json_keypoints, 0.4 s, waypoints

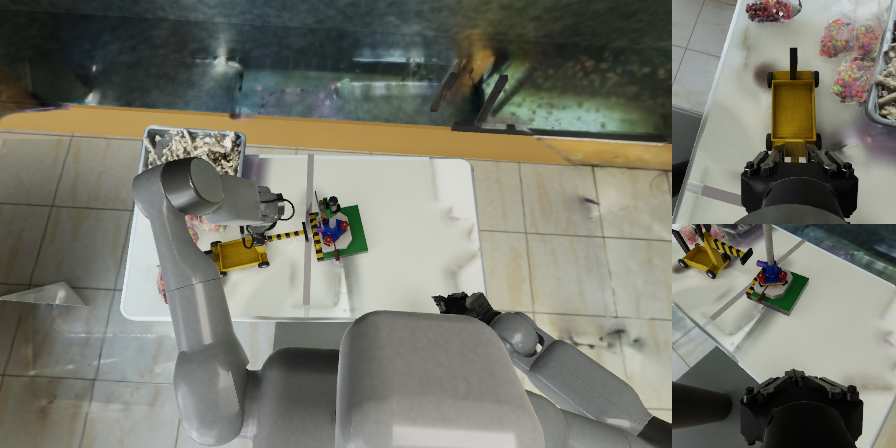R 251 -230 241, 36 34 -87, 68 -73 -1, 0. L 417 298 138, -6 23 -97, 96 27 0, 30. Camera 70 47 1388, 32 0 -95, 5 -100 1
{"right": {"points": [208.0, -270.6, 344.9, 244.0, -222.3, 240.7, 257.7, -237.0, 240.5]}, "left": {"points": [424.6, 271.0, 254.6, 440.9, 305.2, 138.0, 392.9, 291.5, 138.0]}}

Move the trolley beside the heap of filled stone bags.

{"right": {"points": [208.0, -270.6, 344.8, 244.0, -222.4, 240.5, 257.6, -237.1, 240.3]}, "left": {"points": [425.5, 270.5, 249.5, 427.6, 300.7, 133.0, 408.4, 295.3, 132.9]}}
